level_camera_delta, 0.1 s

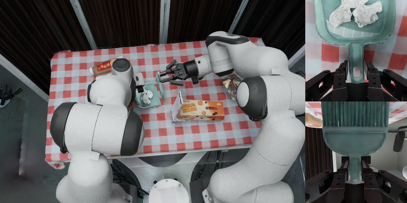R 40 1013 506, -96 12 -24, 24 -1 -97, 21. L -140 1146 460, -5 100 -1, 23 1 -97, 31. Camera 1192, -1 93 36, 100 1 0

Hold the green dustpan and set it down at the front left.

R521459505502508490479 L485477476500495500469
